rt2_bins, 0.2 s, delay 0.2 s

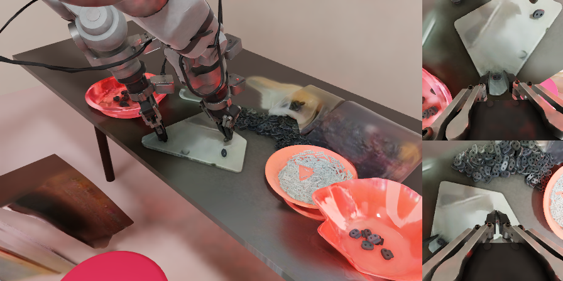R 647 -63 39, 32 11 -94, 30 -95 0, 8. L 532 51 18, 29 -10 -95, -30 -95 1, 29. Camera 234 -652 573, 42 68 -61, 85 -53 0

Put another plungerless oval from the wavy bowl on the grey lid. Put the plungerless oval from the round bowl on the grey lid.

0 128 128 124 128 128 128 250 128 128 128 128 128 128 180
